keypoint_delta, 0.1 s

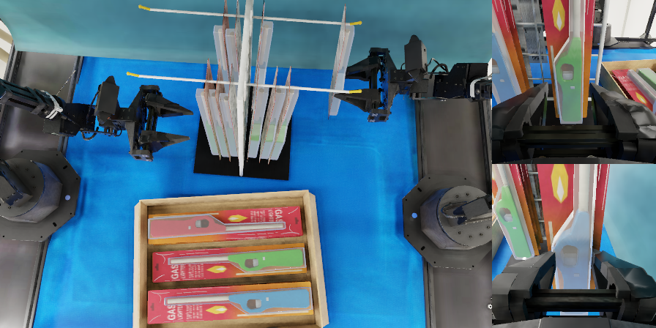R 203 762 385, -99 14 8, 8 2 100, 36. L -119 760 293, 100 -1 -7, -7 -1 -100, 49. Camera 916, 1 96 27, 100 -1 0

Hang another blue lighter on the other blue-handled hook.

R487500501503502537498500466 L500500500500500495500500504
